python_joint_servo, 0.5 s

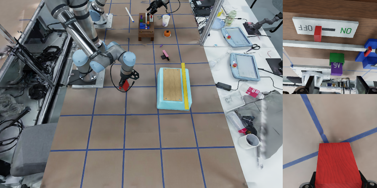R joints 48 -96 135 -116 -95 -20, 292 -487 69, -24 10 -97, -37 -93 0, 63. L joints -90 -127 -67 -124 91 -3, 500 248 171, -76 1 -65, 3 -100 -5, 70. Camera 434 -1117 997, 0 49 -87, 100 -1 -1
right.servo_j([0.834, -1.671, 2.356, -2.032, -1.649, -0.354])
right.gripper.move(0.063)
left.servo_j([-1.566, -2.218, -1.168, -2.169, 1.588, -0.047])
left.gripper.move(0.070)

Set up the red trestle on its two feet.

right.servo_j([1.169, -1.668, 2.283, -2.005, -1.690, -0.564])
right.gripper.move(0.022)
left.servo_j([-1.400, -1.922, -1.553, -1.666, 1.567, -0.580])
